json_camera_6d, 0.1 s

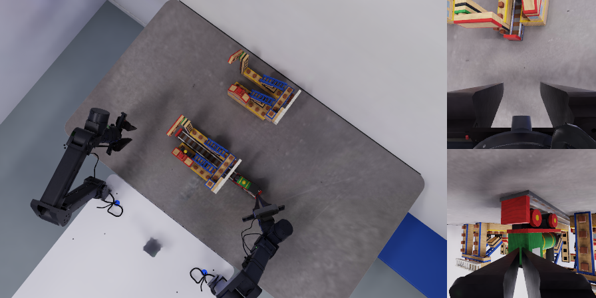R 136 190 1438, -25 -80 54, -96 28 -3, 2. L -346 -58 1365, 50 -7 86, -45 83 33, 45. Camera 1526, -1 -13 -99
{"right": {"position": [0.136, 0.190, 1.438], "rotation": [0.130, 0.526, 0.841, -0.959, 0.282, -0.028], "gripper": 0.002}, "left": {"position": [-0.346, -0.058, 1.365], "rotation": [0.738, 0.554, -0.386, -0.450, 0.830, 0.329], "gripper": 0.045}}

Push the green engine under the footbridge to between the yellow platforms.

{"right": {"position": [0.136, 0.190, 1.438], "rotation": [0.130, 0.524, 0.842, -0.959, 0.283, -0.027], "gripper": 0.001}, "left": {"position": [-0.346, -0.058, 1.365], "rotation": [0.739, 0.552, -0.386, -0.450, 0.831, 0.328], "gripper": 0.045}}
